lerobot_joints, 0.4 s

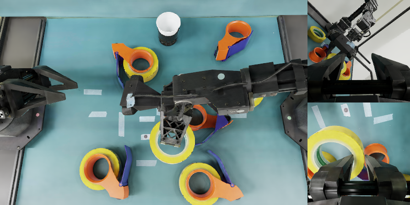R joints 1 17 0 3 71 12, -27 -36 130, -5 2 -100, 98 -20 -6, 20. L joints -4 -55 66 -15 -11 -36, -8 178 319, 0 -100 0, -64 0 77, 51. Camera -135 -4 679, 28 4 -96, 1 -100 -4
{"right_j1.pos": 0.7, "right_j2.pos": 17.1, "right_j3.pos": 0.0, "right_j4.pos": 3.4, "right_j5.pos": 71.3, "right_j6.pos": 12.5, "right_grip.pos": 32, "left_j1.pos": -4.5, "left_j2.pos": -54.8, "left_j3.pos": 65.7, "left_j4.pos": -14.8, "left_j5.pos": -11.3, "left_j6.pos": -35.9, "left_grip.pos": 81}

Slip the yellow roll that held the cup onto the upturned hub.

{"right_j1.pos": -10.4, "right_j2.pos": 9.0, "right_j3.pos": 10.9, "right_j4.pos": 9.7, "right_j5.pos": 69.6, "right_j6.pos": 4.2, "right_grip.pos": 0, "left_j1.pos": -4.5, "left_j2.pos": -54.8, "left_j3.pos": 65.7, "left_j4.pos": -14.8, "left_j5.pos": -11.3, "left_j6.pos": -35.9, "left_grip.pos": 80}
